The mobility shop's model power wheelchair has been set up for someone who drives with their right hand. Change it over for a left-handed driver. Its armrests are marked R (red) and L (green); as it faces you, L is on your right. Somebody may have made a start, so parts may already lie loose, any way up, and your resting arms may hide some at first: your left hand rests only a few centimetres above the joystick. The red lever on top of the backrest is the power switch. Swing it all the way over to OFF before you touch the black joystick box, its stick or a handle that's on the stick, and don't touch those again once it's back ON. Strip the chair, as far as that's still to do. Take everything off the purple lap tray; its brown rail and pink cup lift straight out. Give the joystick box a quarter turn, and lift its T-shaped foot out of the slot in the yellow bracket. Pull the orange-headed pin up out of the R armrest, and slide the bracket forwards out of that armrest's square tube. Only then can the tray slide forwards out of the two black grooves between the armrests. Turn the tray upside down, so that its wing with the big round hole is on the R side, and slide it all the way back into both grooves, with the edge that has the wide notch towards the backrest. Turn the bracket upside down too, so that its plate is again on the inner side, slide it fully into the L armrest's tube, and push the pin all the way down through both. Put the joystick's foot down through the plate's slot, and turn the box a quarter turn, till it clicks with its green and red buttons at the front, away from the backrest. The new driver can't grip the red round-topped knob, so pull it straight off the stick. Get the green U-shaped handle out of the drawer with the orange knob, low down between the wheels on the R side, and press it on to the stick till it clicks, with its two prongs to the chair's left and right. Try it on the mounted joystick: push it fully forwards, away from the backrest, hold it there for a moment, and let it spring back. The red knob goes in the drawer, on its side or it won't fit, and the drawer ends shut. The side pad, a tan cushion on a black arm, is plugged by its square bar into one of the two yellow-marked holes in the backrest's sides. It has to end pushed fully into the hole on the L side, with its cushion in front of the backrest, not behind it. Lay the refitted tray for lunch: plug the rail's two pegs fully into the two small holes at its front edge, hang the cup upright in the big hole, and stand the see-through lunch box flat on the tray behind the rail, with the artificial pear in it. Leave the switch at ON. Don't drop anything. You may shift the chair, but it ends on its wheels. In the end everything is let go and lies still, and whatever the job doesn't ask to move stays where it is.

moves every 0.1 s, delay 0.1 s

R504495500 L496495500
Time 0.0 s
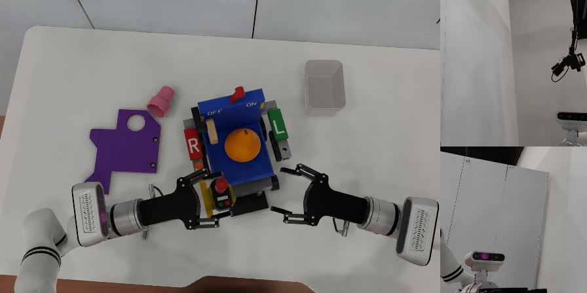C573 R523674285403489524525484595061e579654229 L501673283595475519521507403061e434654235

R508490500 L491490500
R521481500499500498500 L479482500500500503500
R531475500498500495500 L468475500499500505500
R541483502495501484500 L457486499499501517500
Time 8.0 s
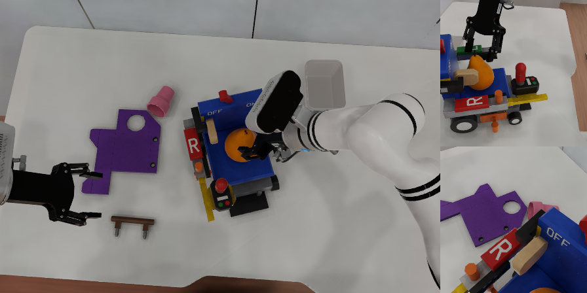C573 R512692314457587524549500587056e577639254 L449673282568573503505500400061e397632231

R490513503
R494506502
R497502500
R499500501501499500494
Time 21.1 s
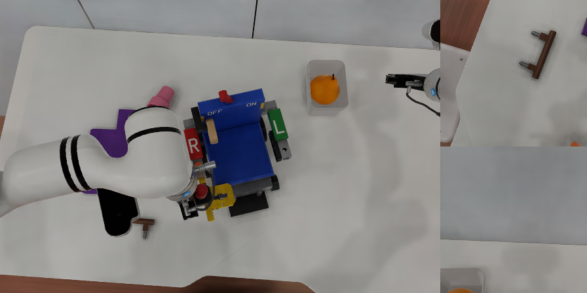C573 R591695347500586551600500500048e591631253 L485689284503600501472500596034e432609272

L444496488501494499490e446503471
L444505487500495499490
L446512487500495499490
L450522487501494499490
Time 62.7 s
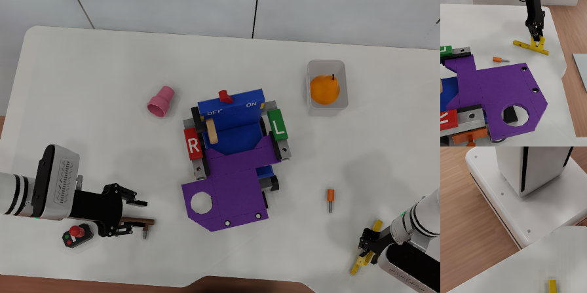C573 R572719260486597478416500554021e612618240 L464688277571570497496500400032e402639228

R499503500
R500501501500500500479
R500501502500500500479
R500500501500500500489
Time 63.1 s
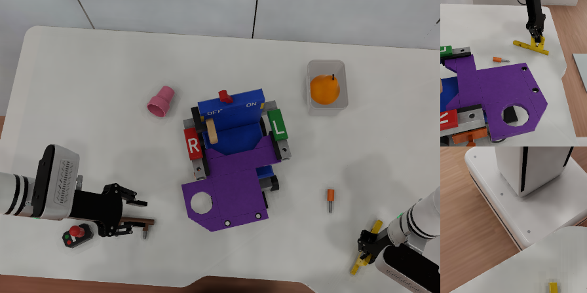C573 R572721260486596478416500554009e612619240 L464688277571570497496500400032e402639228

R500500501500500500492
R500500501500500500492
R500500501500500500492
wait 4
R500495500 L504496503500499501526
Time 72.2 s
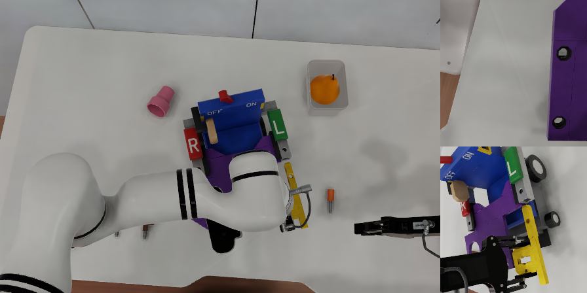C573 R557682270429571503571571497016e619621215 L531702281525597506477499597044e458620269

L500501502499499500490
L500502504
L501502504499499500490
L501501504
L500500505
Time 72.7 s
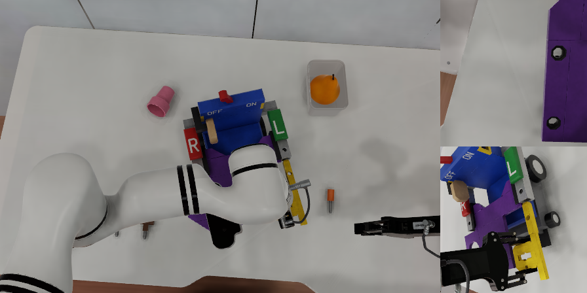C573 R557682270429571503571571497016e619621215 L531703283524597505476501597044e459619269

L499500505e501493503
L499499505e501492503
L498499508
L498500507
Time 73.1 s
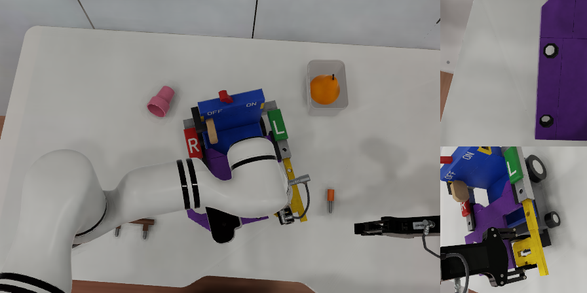C573 R557682270429571503571571497016e619621215 L530703285524597505476501597044e459618270

L498500506
L498500507
L498500507
L498500507
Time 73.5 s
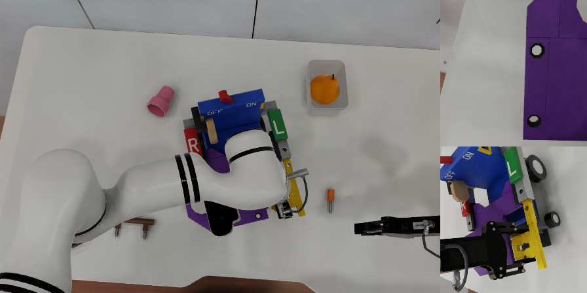C573 R557682270429571503571571497016e619621215 L530703287524597505477501597044e459617270

L498500507
L498500506501500500490e500493502
L498499506e500493502
L498499507
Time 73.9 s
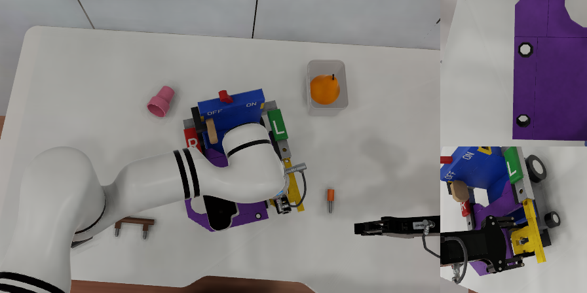C573 R557682270429571503571571497016e619621215 L529703289525597505477500597044e459616270

L498500507
L498500506
L498500506
L498499507
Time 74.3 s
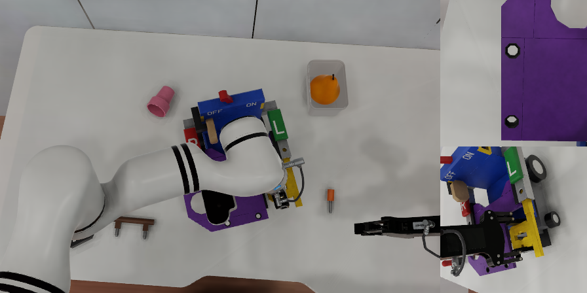C573 R557682270429571503571571497016e619621215 L529703292525597506477500597044e459615270

L498499507
L498500507
L498500507
L499500504
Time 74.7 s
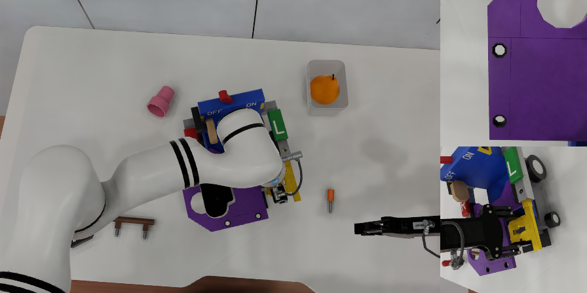C573 R557682270429571503571571497016e619621215 L528703294525597505477500597044e459615270

hold
L499500502
L499500502
L499500502
L499500502
L499500502
hold
R500507505500500496506 L499500502501499501514
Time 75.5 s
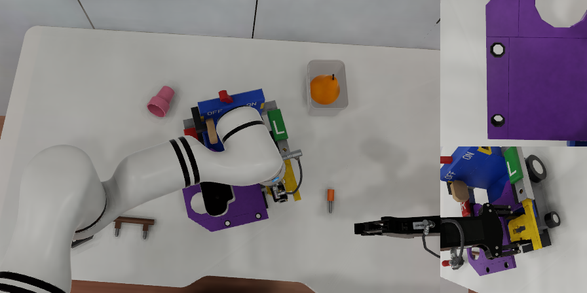C573 R557682270429571503571571497016e619621216 L528703294525597505477501597044e459615270

R500513510499499492506 L499500502501499501509
R499526522498498482500 L499500501501500500507
R499537532498499475500 L500500498
R497540539500497472500 L499495498
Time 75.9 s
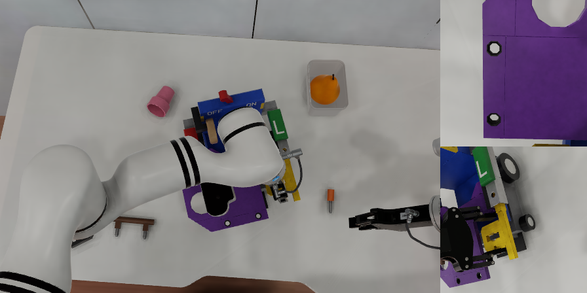C573 R559689273440580499580560493022e618620222 L528702295524597507476499597053e460615270

R497543539499496471500 L497489497
R496541540499496471500 L491474498498497499500
R493538537499496473500 L486463500498494497500
R491526526499497481500 L471462512495478490500
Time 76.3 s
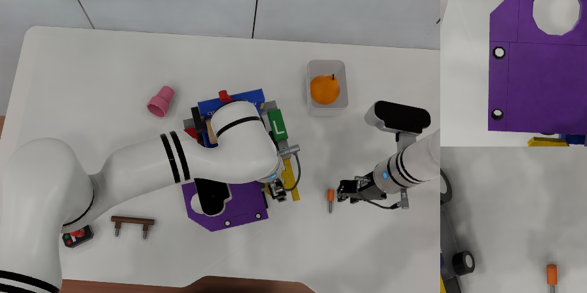C573 R561710290484599493599515492022e603621250 L526695295525596507473501596053e454612272

R491517516499497488500 L459465520491463484500
R496508507500498495500 L450470526487458482500
R496502502 L452473525485458480500
L451480526481458479500
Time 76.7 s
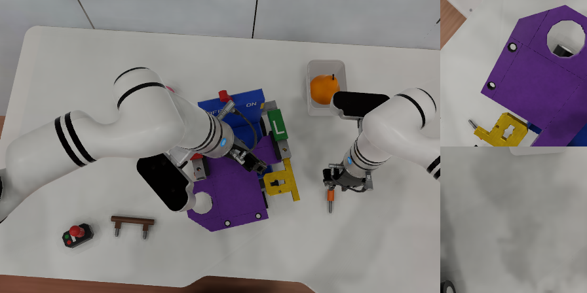C573 R559716295499600492600500495022e589622260 L510681304543590510431525568053e430611270

L451485524480460478500
L452491524478462478500
L455494523476465478500
L468496516481475484500
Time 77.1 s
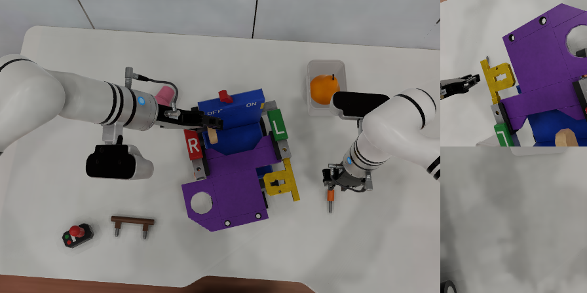C573 R559716296499600492600500495022e589622260 L491675316562577515422561510053e411616261

L480498508488485489500
L494498502494494494500
L499500499498499498500
L503498498
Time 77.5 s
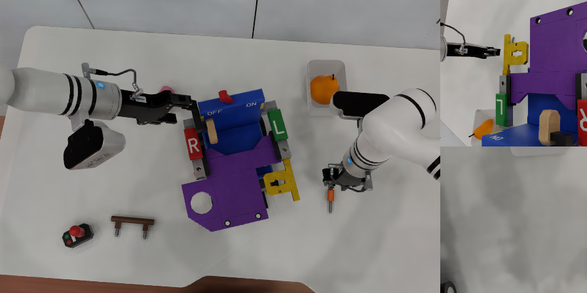C573 R559716296499600492600500495022e589622260 L483674320568571517430570485053e408619257

L503499498
L503499498
L503499498
L503499498
L503499497
L503499497
L503499498
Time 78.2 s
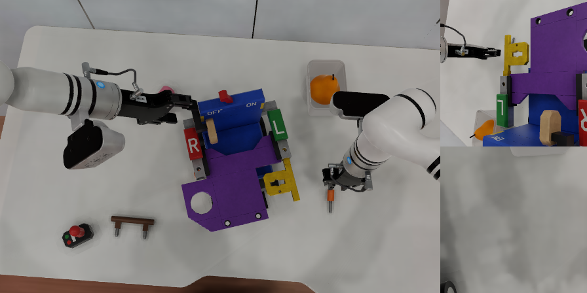C573 R559716296499600492600501495022e589622260 L483674320568571516430570485053e408619257

L503499498
L503499498
L503499498
L503500498
L503499498
L502499498
L502500499
L502500499
L502499499
L502499498
L501500498
L501500499
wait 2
L502499498
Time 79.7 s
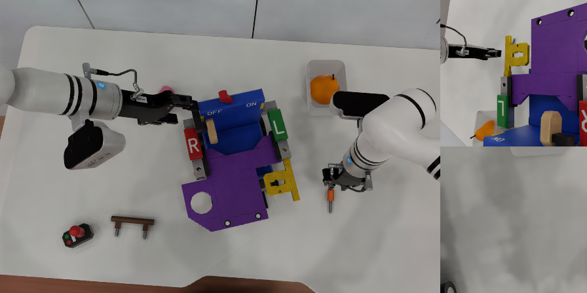C573 R559716296499600492600500495022e589623260 L484674320568571516430570485053e408619257

L502499498
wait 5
R500502499
R500505499
R500506499
R500504499
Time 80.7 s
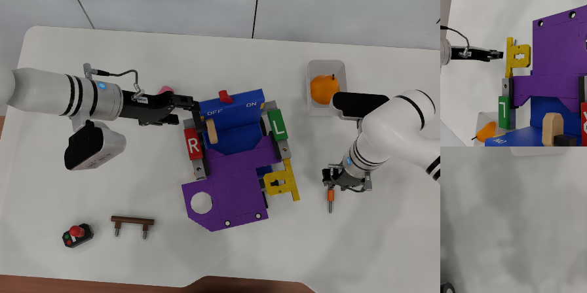C573 R559717296499600492600500495022e589623260 L484674319569571516431571485053e408619257

R500504499
R500506498
R500507498
R499504498
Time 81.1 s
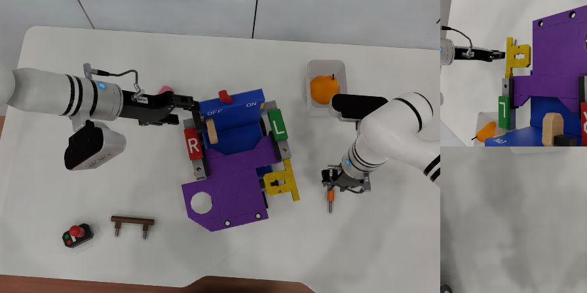C573 R559719296499600492600500495022e588624260 L484674319569571516431571485053e408619257

R499504499
R500505499
R500506498
R500504498
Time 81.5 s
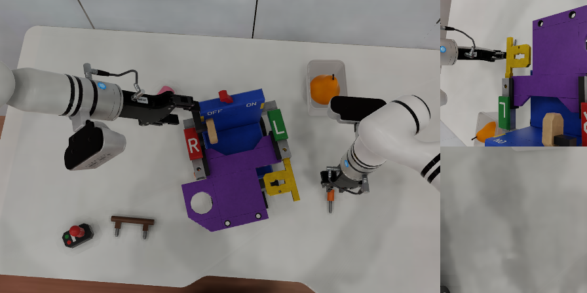C573 R559721296499600492600500495022e588625260 L484674319569571516431571485053e408619257

R500504499
R500506499
R499507498
R499504498
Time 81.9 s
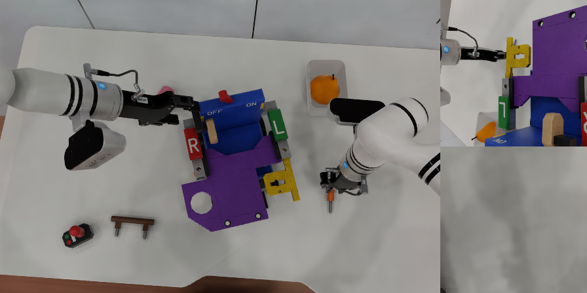C573 R559723295499600492600500495022e587626259 L484674319569571516431571485053e408619257

R500504499
R500506499
R500507498
R499504499
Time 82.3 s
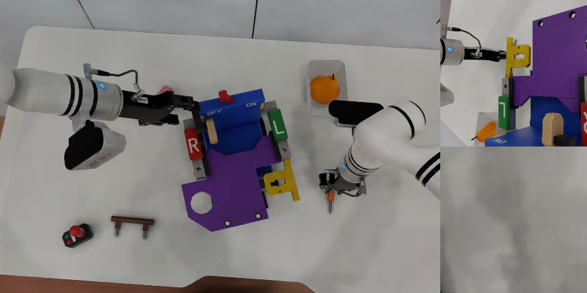C573 R559724295499600492600500495022e587627259 L484674319569571516431571485053e408619257

R500504499
R500505499
R499506498
R499504498
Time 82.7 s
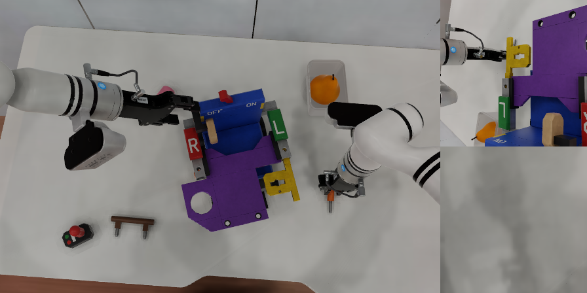C573 R559726295499600492600500495022e586627259 L484674319569571516431571485053e408619257

R500504499
R500506499
R500507498
R499504498
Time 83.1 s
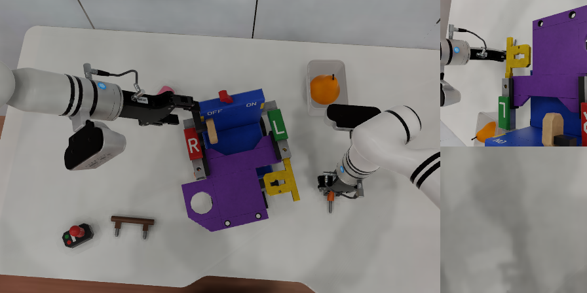C573 R559728295499600492600500495022e585628259 L484674319569571516431571485053e408619257

R500504499
R500505499
R499504499
R499504499
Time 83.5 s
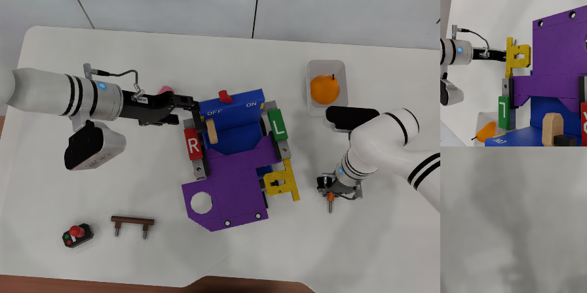C573 R559730295499600492600500495022e585629259 L484674319569571516431571485053e408619257

R500504499
R500503499499501500478
R500502499499501500478
R498500500500500500487
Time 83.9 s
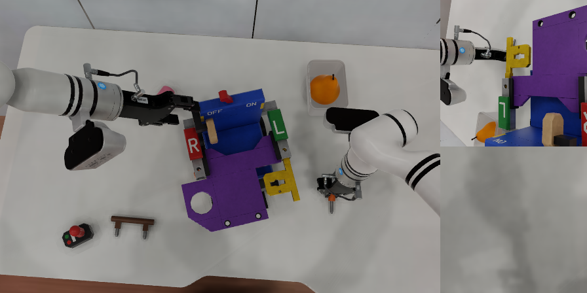C573 R560731295499600492600500494013e584630259 L484674319569571516431571485053e408619257

R498499500500500500487
R498499500500500500487
hold
hold
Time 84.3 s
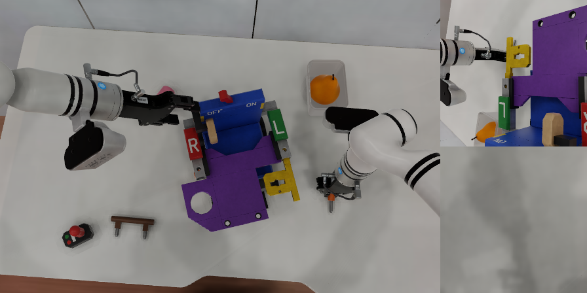C573 R559731295499600492600500494013e584629259 L484674319569571516431571485053e408619257

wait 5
R500496499
R500492500
R501478501501499501490
R499466503502497503490
R498455505504495507490
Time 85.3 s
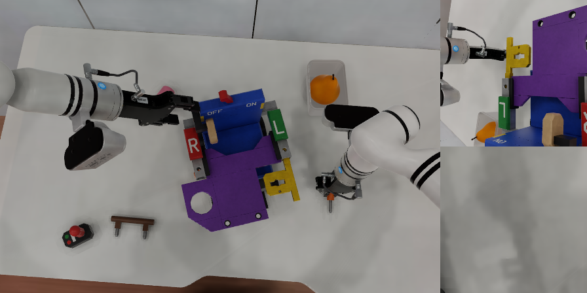C573 R557724294498600492600502497013e587627258 L484674319569571516431571485053e408619257

R497449506506493509490
R497447507508492509490
R497447506508492510490
R494448508511489513490
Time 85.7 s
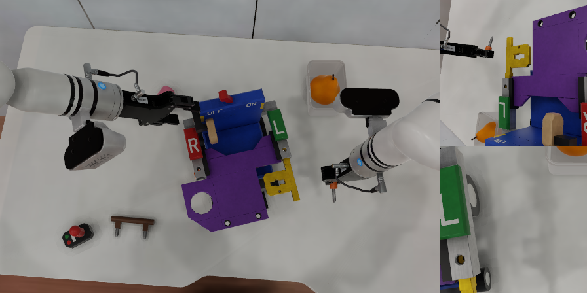C573 R553703297484599501598516510013e599619255 L484674319569571516431571485053e408619257

R491449509514487515490e528493476
R485460511520484518490e527508465
R481472511524482520490
R480487511526483521490
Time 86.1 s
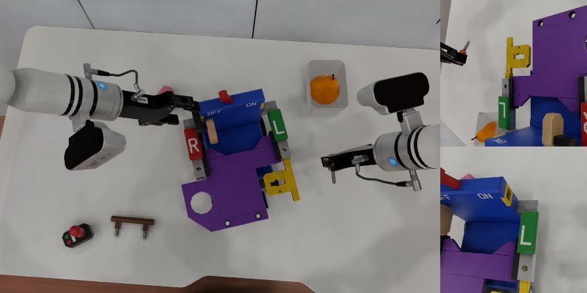C573 R546683302459589519586531540013e609619243 L484674319569571516431571485053e408619257

R478496513528484521490
R476504510529487520490
R475506512531490519490
R476511511530492518490
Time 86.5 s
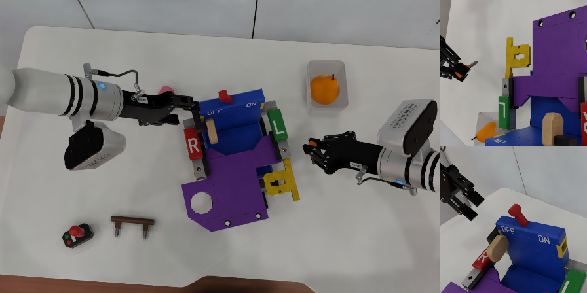C573 R536681307431560539562523575013e608635226 L484674319569571516431571485053e408619257

R476513512529494518490
R480510508521497514490
R483506503513499510490
R491501502505500505490
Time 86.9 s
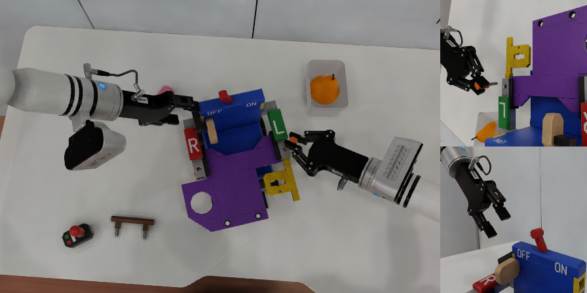C573 R529686312419530550553501585013e594650219 L484674319569571516431571485053e408619257

R497499501
hold
hold
hold
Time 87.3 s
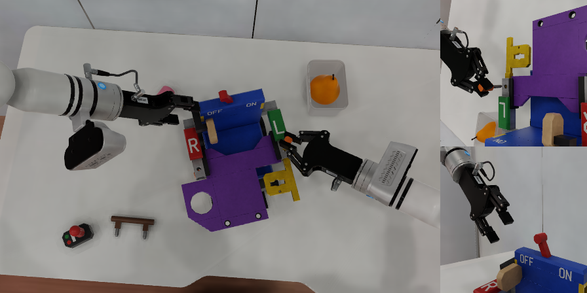C573 R527686312418526550552501585013e591652220 L484674319569571516431571485053e408619257

R501502500501500501490
R501505500
R500507500500500502490
R500503500
R499503500
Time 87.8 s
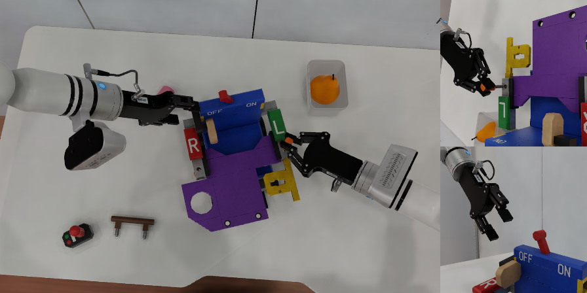C573 R528688312417524551552501585013e590652220 L484674319569571516431571485053e408619257

R499504500
R500506500
R500504500
R500504501
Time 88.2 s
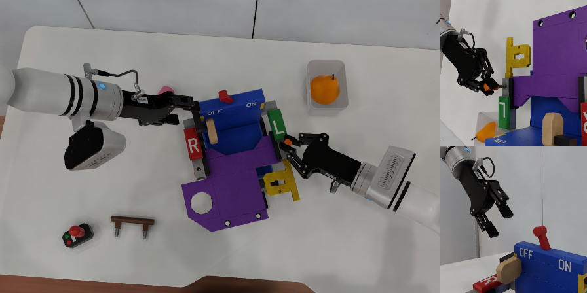C573 R528690312417524551552501585013e589652221 L484674319569571516431571485053e408619257

R500505500
R499506500
R499504500
R500504500
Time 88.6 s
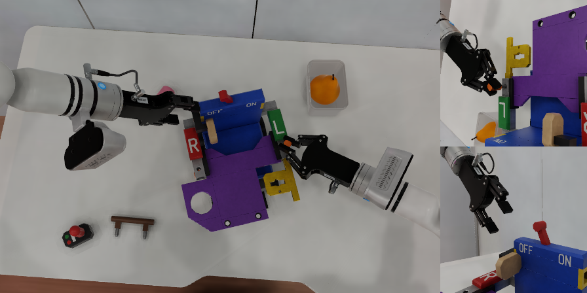C573 R528692312417524551552501585013e588652222 L484674319569571516431571485053e408619257

R500505500
R500506500
R499504500
R499504500
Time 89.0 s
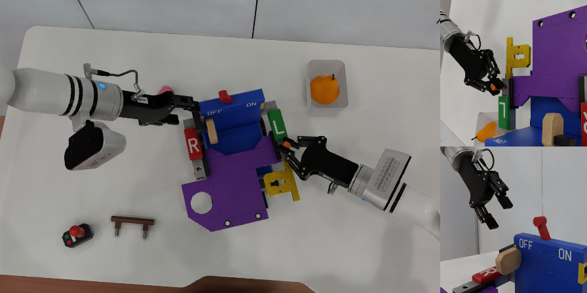C573 R528694312417524551552501585013e588653223 L484674319569571516431571485053e408619257

R500505500
R500506500
R500504500
hold
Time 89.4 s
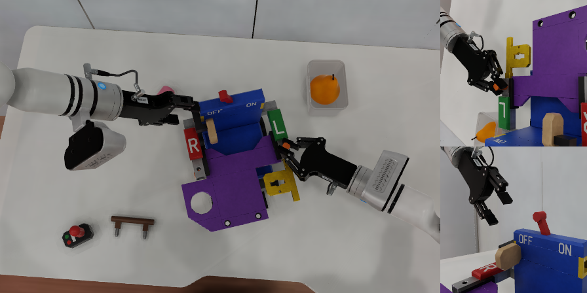C573 R528695312417524551552501585013e587653224 L484674319569571516431571485053e408619257

hold
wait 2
R500501500500500500514 L494503496501502502495
R500501500500500500510 L489506492503504504495
R500501500500500500507 L477513481507509509500
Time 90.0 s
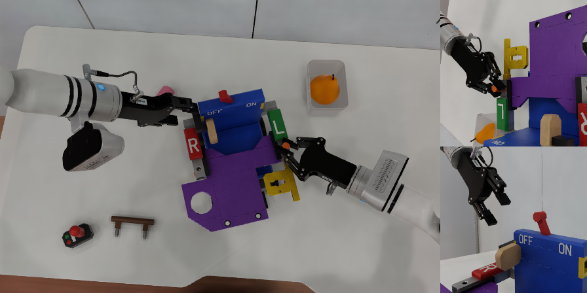C573 R528696312417523551552501585018e587653224 L483674318568572515429570488050e407619256

L467518473511514513500
R504498498 L459522468512516515500
R508496495 L458523467511517515500
R520494490 L458523466510518515500
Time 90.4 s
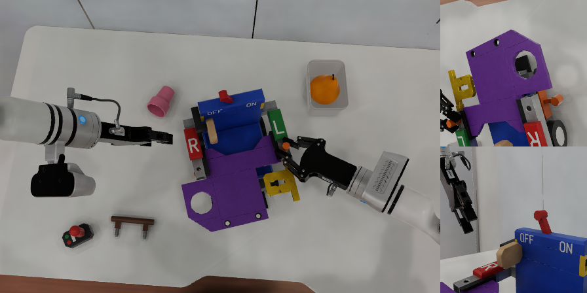C573 R528696311417524550552501585022e587652223 L470682307558580514418556515048e399618248

R529492485 L458522466510519515500
R537495477498501496500 L457522466509520515500
R540499470496501493500 L457522466508519515500
R544505464495501490500 L458522466507520514500
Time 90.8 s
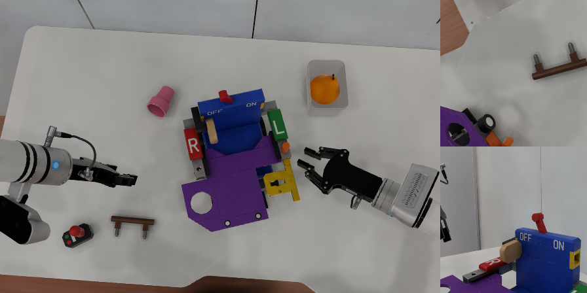C573 R540693303418526550552501585022e593650216 L453691294544589512418533547048e391616237

R544507461494501488500 L458522466506521514500e490499472
R542507462493500488500 L458522466505520514500e492499472
R540508464493500488500 L459522465504521514500
R529505474496500491500 L461521467503520513500
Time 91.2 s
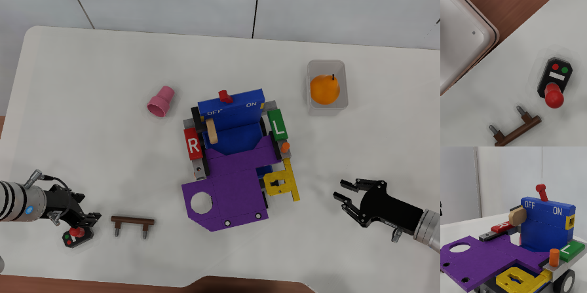C573 R556695288423543548553501585022e601645202 L435700280528595510433512574048e387615226

R519503483498501495500 L462519469503519512500
R508500492 L473514478502514508500
R503500497 L483509486500508505500
L493503495500503503500
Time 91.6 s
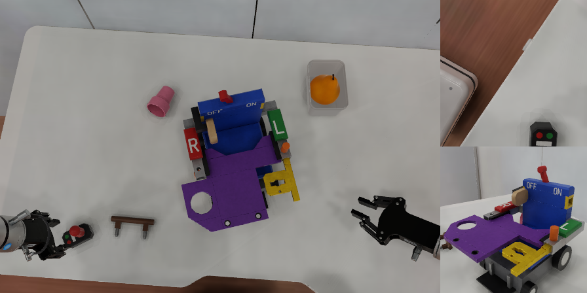C573 R562696282427549547554500584022e604641196 L422707269516598508452501588048e384612218

L497501498
hold
hold
hold
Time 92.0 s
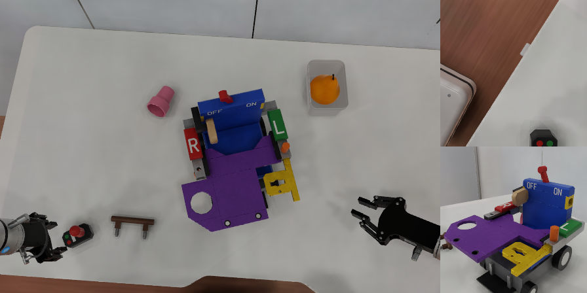C573 R562696282427549547554500584022e604641196 L421707268515599508453500588048e384612218

L500505501
L501510501
L504520503
L505528504
L507530504
